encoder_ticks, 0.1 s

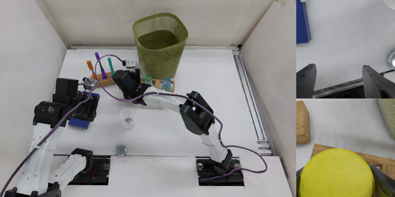R joints 56 126 102 -8 44 25, 410 121 140, 91 12 -40, 12 -99 -3, 56. L joints -10 50 67 -71 4 7, 178 266 227, 55 -17 -82, -30 -95 -1, 44. Camera -167 14 940, 50 1 -87, 0 -100 -1
2688,3482,3203,1961,2547,2335,56,1936,2618,2807,1241,2095,2125,44

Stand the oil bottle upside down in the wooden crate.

2688,3476,3195,1947,2541,2332,40,1936,2618,2807,1241,2095,2125,44
